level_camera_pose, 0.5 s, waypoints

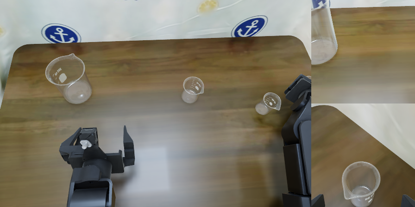R 470 535 311, 53 50 69, 79 0 -61, 64. L -103 493 155, -5 39 92, 100 0 6, 99. Camera 610, 4 91 42, 100 -4 0
R617634328553550569579500439064 L474623289495539592600500506099

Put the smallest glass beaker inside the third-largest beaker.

R623636335553551568579500438064
